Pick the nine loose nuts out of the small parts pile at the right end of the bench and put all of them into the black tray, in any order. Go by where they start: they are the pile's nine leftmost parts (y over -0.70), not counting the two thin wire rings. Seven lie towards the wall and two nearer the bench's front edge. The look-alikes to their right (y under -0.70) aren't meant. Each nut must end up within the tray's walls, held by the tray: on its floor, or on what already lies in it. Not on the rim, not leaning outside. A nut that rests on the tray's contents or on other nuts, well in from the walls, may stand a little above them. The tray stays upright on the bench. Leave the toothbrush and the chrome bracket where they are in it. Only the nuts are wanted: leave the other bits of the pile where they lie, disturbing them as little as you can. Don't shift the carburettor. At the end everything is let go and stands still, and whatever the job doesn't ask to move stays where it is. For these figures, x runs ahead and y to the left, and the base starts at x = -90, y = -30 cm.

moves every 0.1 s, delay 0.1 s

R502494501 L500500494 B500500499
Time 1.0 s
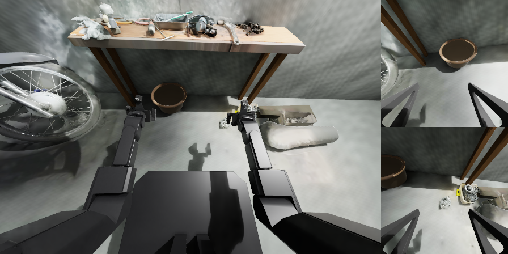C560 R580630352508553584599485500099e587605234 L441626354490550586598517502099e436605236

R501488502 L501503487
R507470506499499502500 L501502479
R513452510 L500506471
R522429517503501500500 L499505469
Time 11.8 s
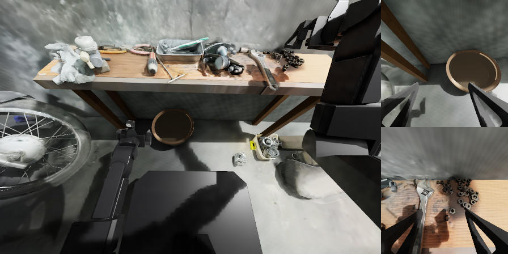C560 R598544363501566575600501498085e612567272 L434625317490551586598517501099e428601199

R507522529494507501487e504482513
R509528528493505499500
R512528523495505500500
R506523515497503500500
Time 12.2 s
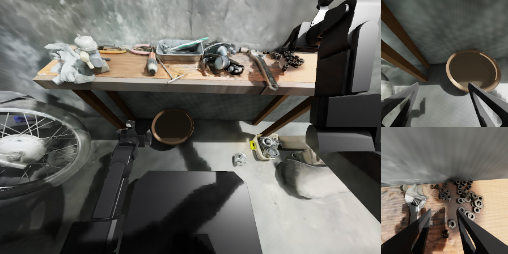C560 R600550373506570571600500491050e612562276 L434625317490551586598517501099e428601199

R498517511e502494502
R496508506e504494501
R501503501
R507498499
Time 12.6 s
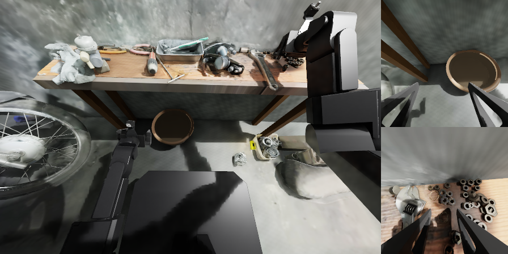C560 R600558378506572569599501490050e612561277 L434625317490551586598517501099e428601199

R506497499
R506497499
R505498499
R503498500
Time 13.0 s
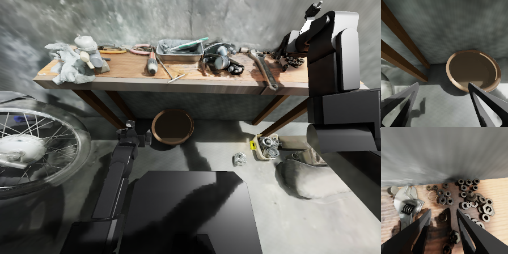C560 R601558377507572569599500489050e612561277 L434625317490551586598517501099e428601199

hold
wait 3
R501504503
R501507506500502500500
R502513510499503501500
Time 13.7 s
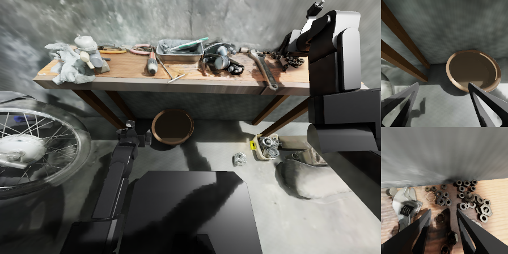C560 R603557378509571569599500488050e612561277 L434625317490551586598517501099e428601199

R498517513499503501500
R494519512e496498506
R489521509e498498504
R493518506
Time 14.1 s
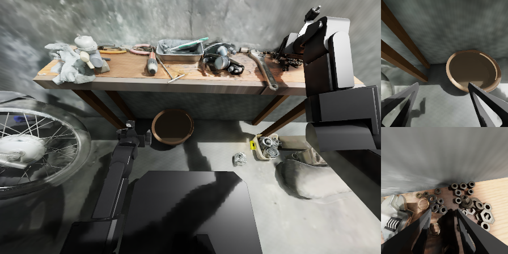C560 R605561382512570570598501482050e611560278 L434625317490551586598517501099e428601199

R497516504
R495511502
R494509500
R495509499
